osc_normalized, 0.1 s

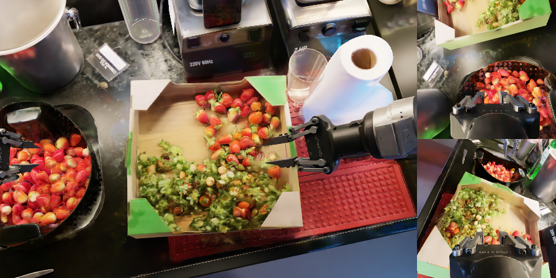R 402 -158 141, 25 70 -67, 94 0 35, 28. L 505 245 129, 26 -25 -93, -89 30 -33, 28. Camera 229 -10 755, 35 -8 -94, -25 -97 -1

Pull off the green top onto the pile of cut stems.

done
